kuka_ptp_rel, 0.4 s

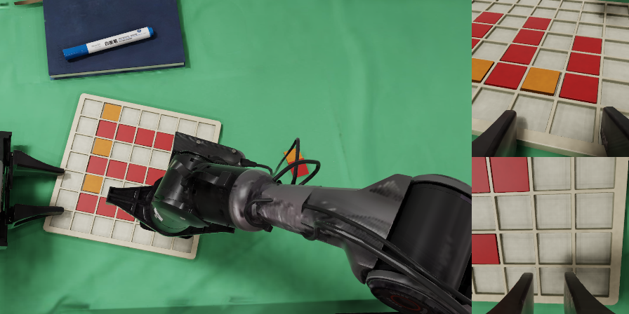R joints 60 109 -58 -5 38 78, 179 -10 53, 7 10 -99, -24 -97 -11, 18. L joints 13 138 -37 98 -69 8, 229 148 16, 3 -94 -34, -100 -4 2, 50. Camera 2 -6 865, 31 -12 -94, -4 -99 11

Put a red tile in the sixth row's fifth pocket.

R: PTP_REL {A1 -0.40, A2 -1.22, A3 3.08, A4 -1.60, A5 -1.97, A6 1.05}
R: GRIP(17.0)
L: PTP_REL {A1 -0.01, A2 0.07, A3 -0.05, A4 0.02, A5 -0.06, A6 -0.05}
L: GRIP(50.4)
